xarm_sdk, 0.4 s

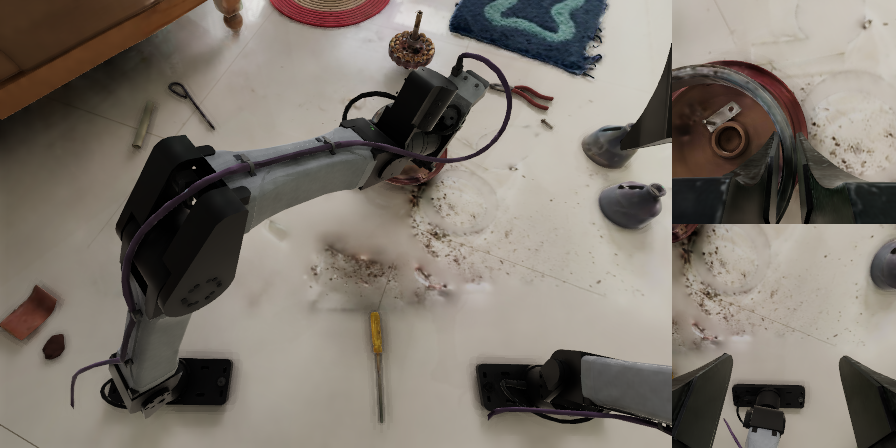R 276 -353 306, 47 1 -88, 1 -100 -1, 87. L 416 -158 112, 58 -65 -49, -75 -66 0, 13. Camera 42 23 580, 40 2 -91, 2 -100 -1
right.set_servo_cartesian([276.4, -353.5, 305.7, -179.5, -28.0, 0.2])
right.set_gripper_position(850)
left.set_servo_cartesian([415.6, -157.6, 112.2, 180.0, -60.5, -48.4])
left.set_gripper_position(130)

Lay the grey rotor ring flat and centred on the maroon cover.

right.set_servo_cartesian([276.3, -353.4, 305.8, -179.5, -28.0, 0.2])
left.set_servo_cartesian([443.2, -173.6, 98.6, 183.9, -67.1, -51.4])
left.set_gripper_position(0)
